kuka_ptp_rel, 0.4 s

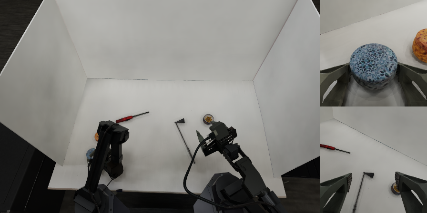R joints 20 -66 68 -6 25 -6, 234 -212 310, 85 29 -44, 40 -90 17, 69. L joints -32 49 61 -73 -70 -22, 267 353 17, 59 69 -42, 75 -66 -1, 63. Camera -104 -4 1067, 52 -3 -85, -9 -100 -2

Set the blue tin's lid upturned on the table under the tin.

R: PTP_REL {A1 1.21, A2 16.22, A3 3.33, A4 -18.89, A5 -26.88, A6 -25.61}
L: PTP_REL {A1 -0.44, A2 -5.28, A3 2.38, A4 -0.58, A5 1.02, A6 3.19}
L: GRIP(45.3)
